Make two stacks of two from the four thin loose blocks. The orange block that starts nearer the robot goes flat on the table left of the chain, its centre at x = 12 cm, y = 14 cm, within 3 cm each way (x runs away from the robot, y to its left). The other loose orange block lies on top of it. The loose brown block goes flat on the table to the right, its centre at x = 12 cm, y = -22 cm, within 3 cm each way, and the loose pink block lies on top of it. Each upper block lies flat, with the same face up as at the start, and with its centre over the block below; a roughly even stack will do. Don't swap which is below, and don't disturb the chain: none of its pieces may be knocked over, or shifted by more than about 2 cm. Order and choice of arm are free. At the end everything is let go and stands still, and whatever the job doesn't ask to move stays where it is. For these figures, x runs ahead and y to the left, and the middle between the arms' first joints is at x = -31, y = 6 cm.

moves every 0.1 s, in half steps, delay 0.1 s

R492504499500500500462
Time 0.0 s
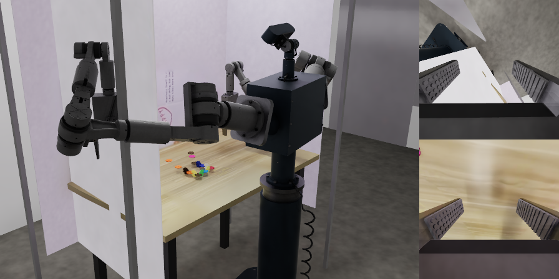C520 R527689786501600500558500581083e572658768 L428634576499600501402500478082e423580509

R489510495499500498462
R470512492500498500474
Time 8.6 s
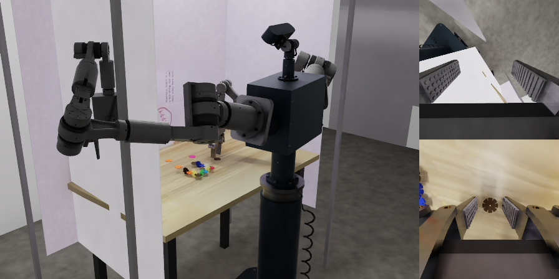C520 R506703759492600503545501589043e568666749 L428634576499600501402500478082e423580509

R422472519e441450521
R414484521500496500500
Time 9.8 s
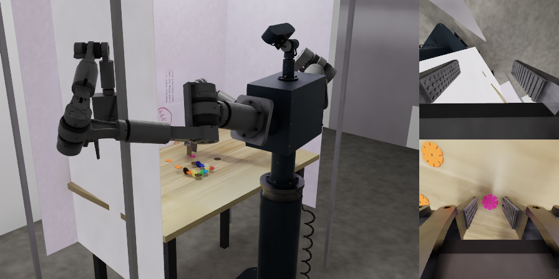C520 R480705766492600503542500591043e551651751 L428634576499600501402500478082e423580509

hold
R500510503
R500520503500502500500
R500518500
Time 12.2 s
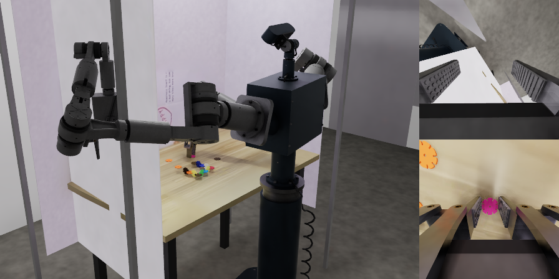C520 R479708766491600504543500590029e552653751 L428634576499600501402500478082e423580509

hold
hold
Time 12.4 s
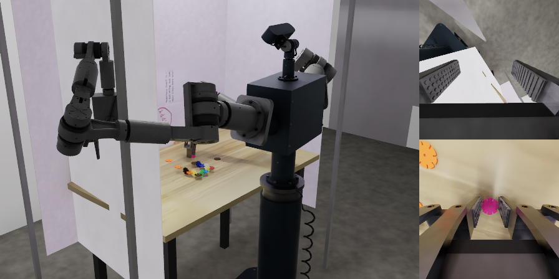C520 R479708766491600504543500590029e552653751 L428634576499600501402500478082e423580509

hold
R502492499
R503486500
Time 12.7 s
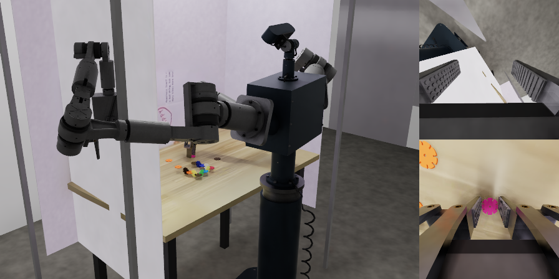C520 R479708766492600504543500590029e552653751 L428634576499600501402500478082e423580509

R515472497
R529458492
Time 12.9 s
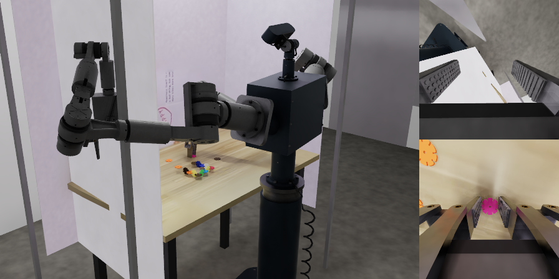C520 R481705765492600504542500591029e553653751 L428634576499600501402500478082e423580509

R552464487
R576472482
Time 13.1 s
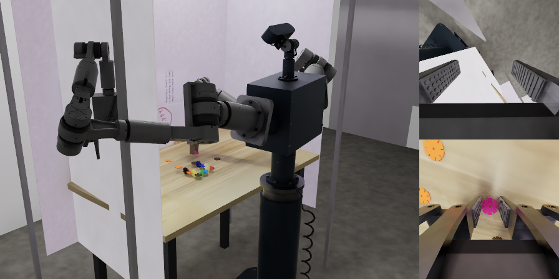C520 R486701764492600504542500591029e555655752 L428634576499600501402500478082e423580509

R585490481
R588506481
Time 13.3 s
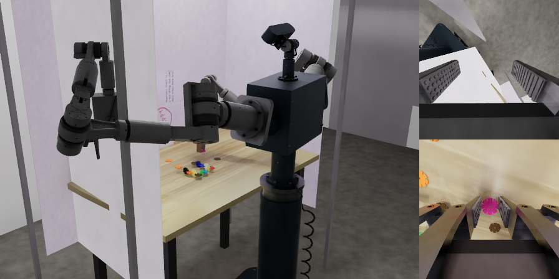C520 R495699761492600504542500591029e561659752 L428634576499600501402500478082e423580509

R574522483
R558532488
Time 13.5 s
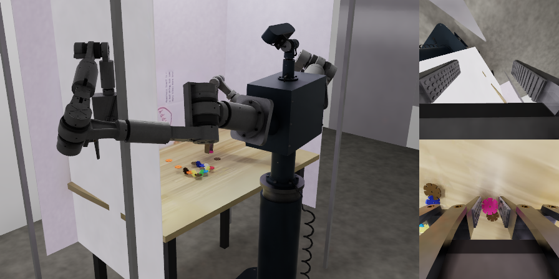C520 R504701759492600504542500591029e567664751 L428634576499600501402500478082e423580509

R536530491
R516526495
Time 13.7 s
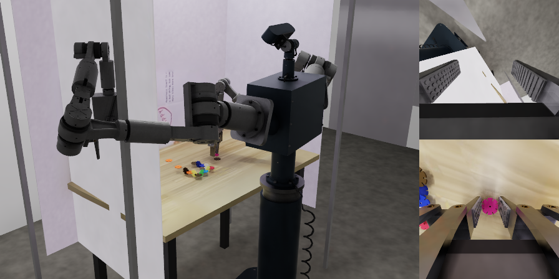C520 R509705759492600504543500590029e571667751 L428634576499600501402500478082e423580509

R508518497
R502508499
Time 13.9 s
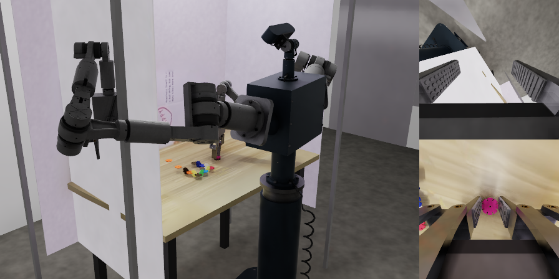C520 R509707758492600504543500591029e573668750 L428634576499600501402500478082e423580509

Re505498511
Re504496512
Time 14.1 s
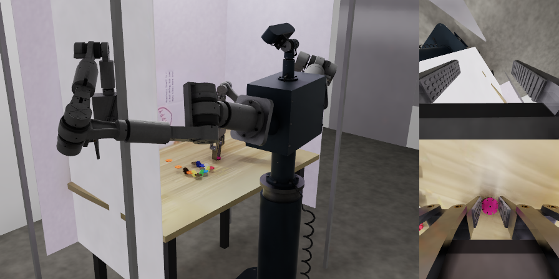C520 R509707758492600503542500591029e574668751 L428634576499600501402500478082e423580509

hold
hold
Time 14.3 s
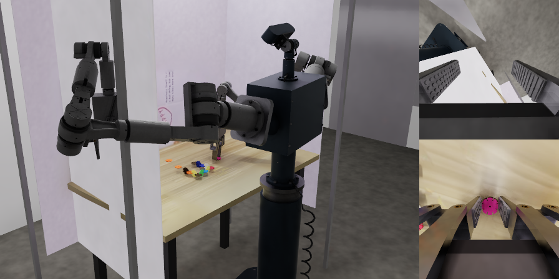C520 R509707758492600504542500591029e574668751 L428634576499600501402500478082e423580509

hold
R500498500500498500516
R500498500500498500516
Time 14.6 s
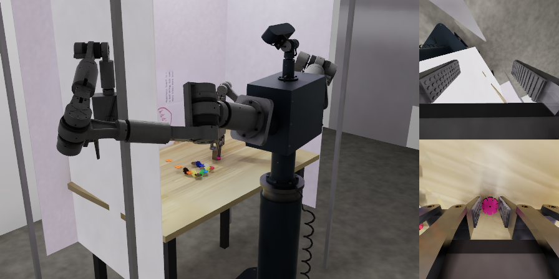C520 R509707758492600504542500591032e574668751 L428634576499600501402500478082e423580509

R500498500500500500512
hold
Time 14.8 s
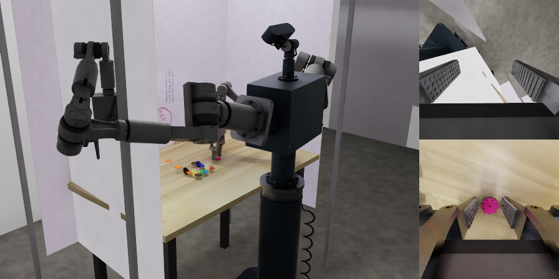C520 R509707758492600504542500591043e574668751 L428634576499600501402500478082e423580509

hold
hold
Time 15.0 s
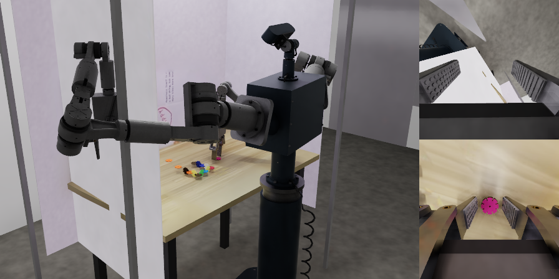C520 R509707758492600504542500591043e574668751 L428634576499600501402500478082e423580509

R497490500
R497480500
R480466490500496500500
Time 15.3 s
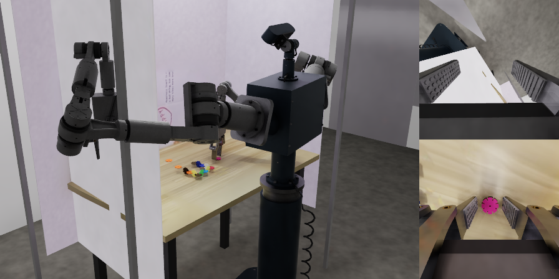C520 R509705758492600503542500591043e572667752 L428634576499600501402500478082e423580509

R464454481500492500500
R437456467501486502500
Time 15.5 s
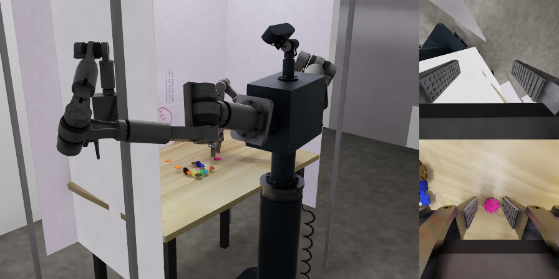C520 R506700756492600503540500592043e567664752 L428634576499600501402500478082e423580509

R414462453501480502500
R399474442500476500500
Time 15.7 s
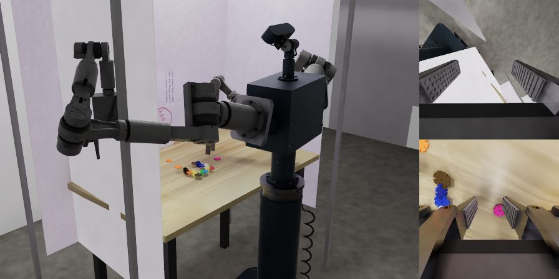C520 R497697751492600503533500595043e560659750 L428634576499600501402500478082e423580509

R390486437500474500500
R395500438500476500500
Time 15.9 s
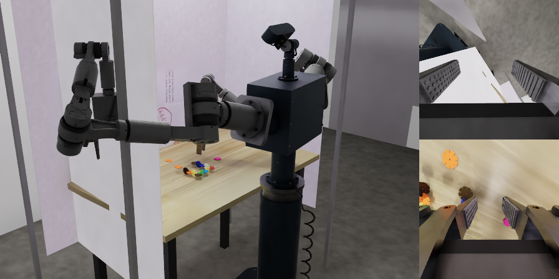C520 R485696745492600502523500597043e552654747 L428634576499600501402500478082e423580509

R402510443500478500500
R423522452499482498500e455454483
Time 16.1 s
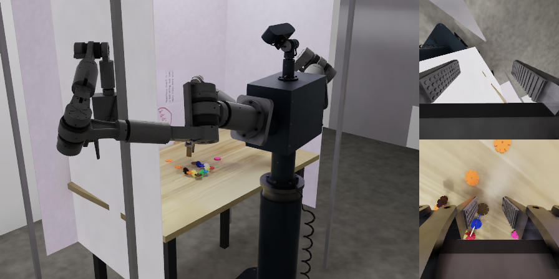C520 R474697739491600501515500599043e545649743 L428634576499600501402500478082e423580509

R439530460499486498500e467462489
R464532481500492500500
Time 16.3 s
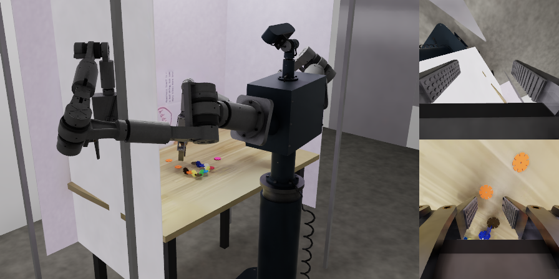C520 R467701734492600501509500600043e542645741 L428634576499600501402500478082e423580509

R485528489500496500500
R494518495
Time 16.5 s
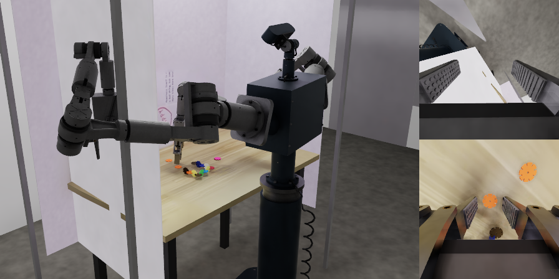C520 R465703733491600500508500600043e540644740 L428634576499600501402500478082e423580509

R500510497
R500504500e502496513
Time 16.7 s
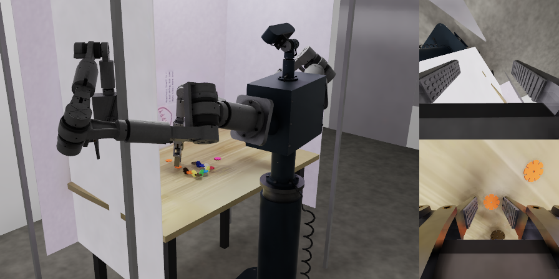C520 R464704733491600500508500600043e541644740 L428634576499600501402500478082e423580509

Re501494514
R502500503
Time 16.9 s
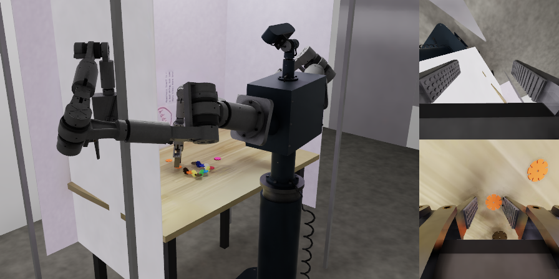C520 R465705732492600500507500600043e541644741 L428634576499600501402500478082e423580509

hold
hold
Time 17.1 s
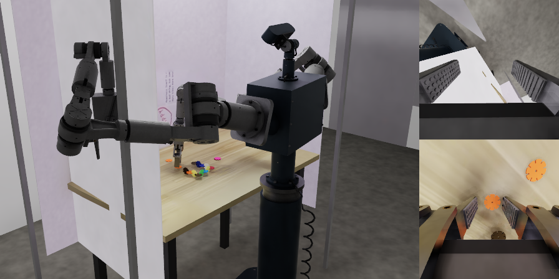C520 R465705732492600500507500600043e541643741 L428634576499600501402500478082e423580509

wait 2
R499510508
R499518516500504500500
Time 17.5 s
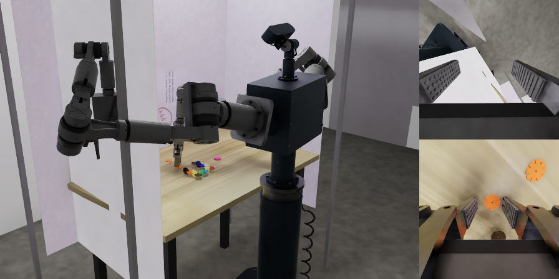C520 R464705733491600500507500600043e541643742 L428634576499600501402500478082e423580509

R500518510
R501514502
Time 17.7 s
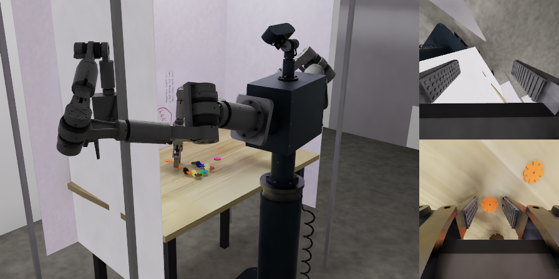C520 R464707734491600501509500600043e541644742 L428634576499600501402500478082e423580509

R502510499
R500508500e501494514
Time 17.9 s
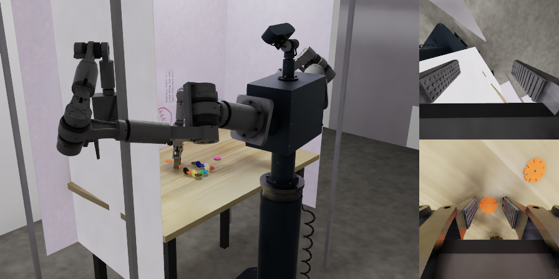C520 R464708735491600501509500600043e541644743 L428634576499600501402500478082e423580509

R500504500e499492516
R501500504
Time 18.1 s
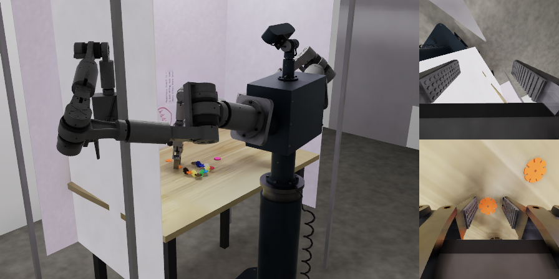C520 R464708735491600501510500600043e541643743 L428634576499600501402500478082e423580509

hold
hold
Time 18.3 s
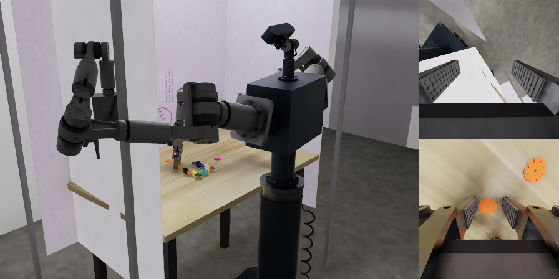C520 R464708735491600501510500600043e541643744 L428634576499600501402500478082e423580509

R500500500500500500495
R500498500500500500495
R500500500500500500495
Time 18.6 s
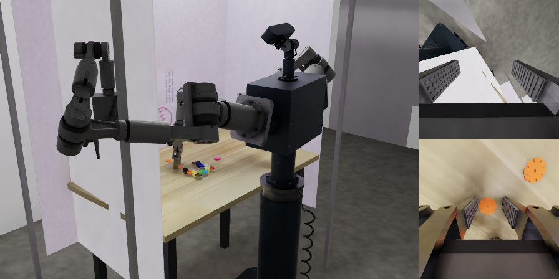C520 R464708735491600501510500600039e541643744 L428634576499600501402500478082e423580509

R500498500500500500495
R502498499500500500495
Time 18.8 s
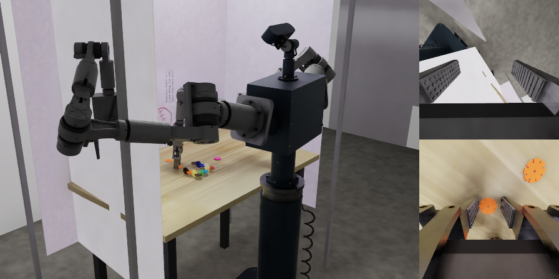C520 R464708735491600501510500600037e541643744 L428634576499600501402500478082e423580509

R500500500500498500495
R500500500500498500495
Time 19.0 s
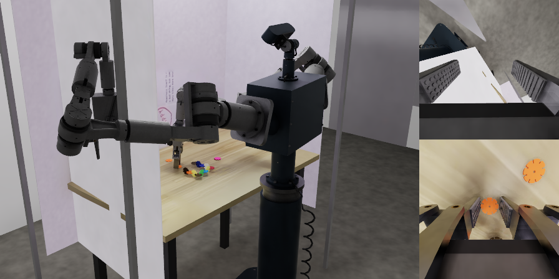C520 R464708735491600501509500600032e541643744 L428634576499600501402500478082e423580509

R500500500500500500495
R500502500500500500495
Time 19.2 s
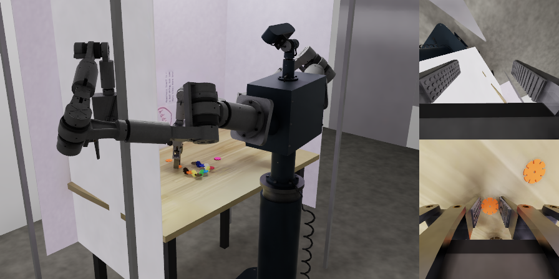C520 R464708735491600501509500600029e541643744 L428634576499600501402500478082e423580509

R500500500500500500495
R503500500500500500495
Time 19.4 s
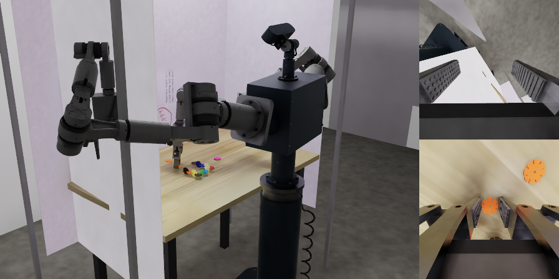C520 R464708735491600501509500600029e541643744 L428634576499600501402500478082e423580509

R500502500500500500495
R500500500500500500507
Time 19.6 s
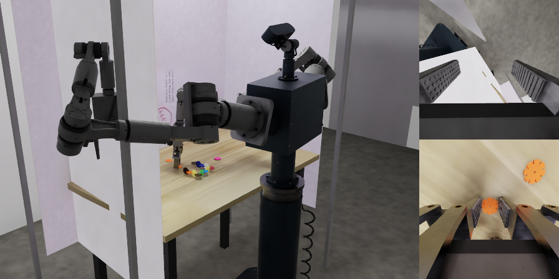C520 R464708735491600501509500600029e541643744 L428634576499600501402500478082e423580509

hold
hold
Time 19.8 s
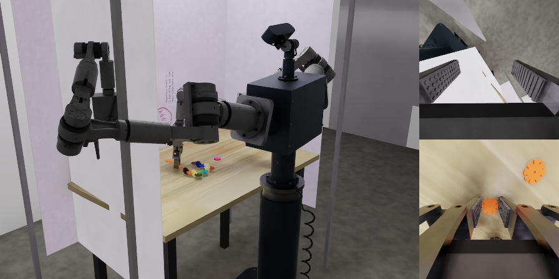C520 R464708735491600501509500600029e541643744 L428634576499600501402500478082e423580509

hold
R499492498
R499482496
R495470476
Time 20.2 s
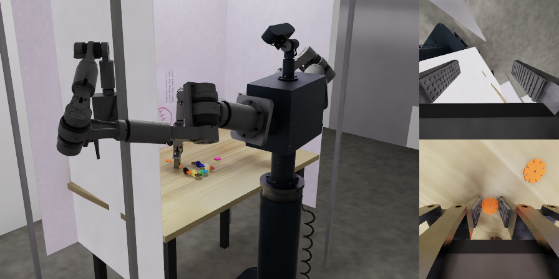C520 R465707734492600501509500600029e541643744 L428634576499600501402500478082e423580509

R491464457
R486466426
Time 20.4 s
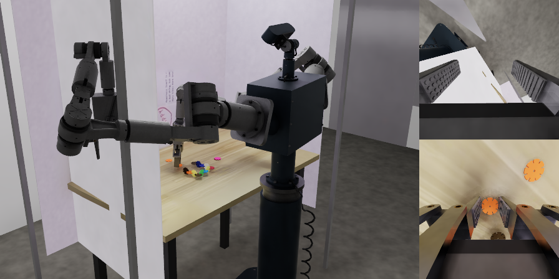C520 R464704730492600500509500600029e539641741 L428634576499600501402500478082e423580509

R483472406e469472458
R481482388e468468446
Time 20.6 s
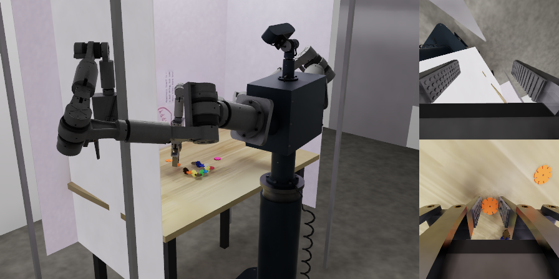C520 R462701720492600500510500600029e537639737 L428634576499600501402500478082e423580509

R480490384
R480502384
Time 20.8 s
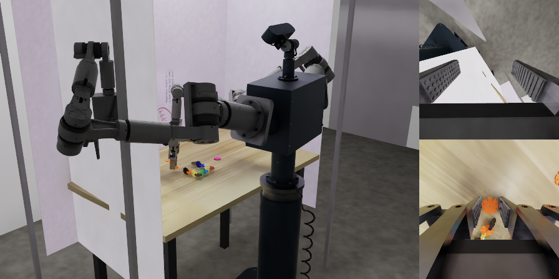C520 R460700707492600500509500600029e534636730 L428634576499600501402500478082e423580509

R483512391
R487520411e481466450
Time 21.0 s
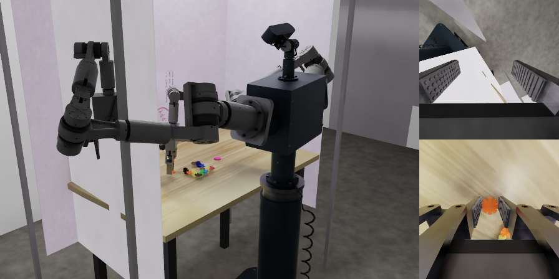C520 R458701696491600500509500600029e531633722 L428634576499600501402500478082e423580509

R489526427e482464461
R495526462
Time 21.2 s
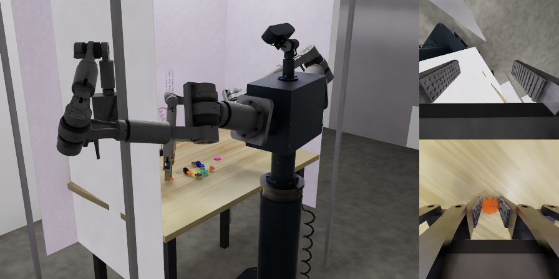C520 R456704688491600500509500600029e530631718 L428634576499600501402500478082e423580509

R499524478
R499516488500500500495
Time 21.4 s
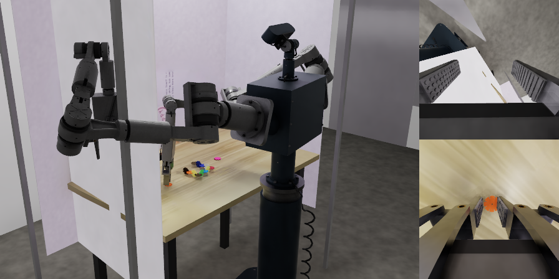C520 R456707685491600500509501600025e529629716 L428634576499600501402500478082e423580509

R499506496500500500495e494484505
R500502497500500500495e493486507
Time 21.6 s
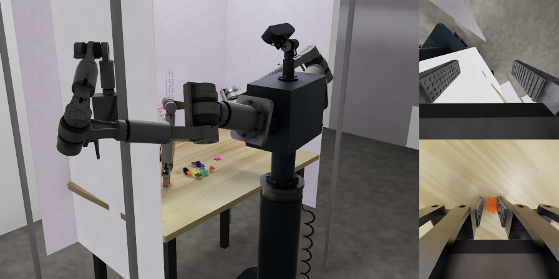C520 R456707684491600500509501600019e529628716 L428634576499600501402500478082e423580509

R501500504
hold
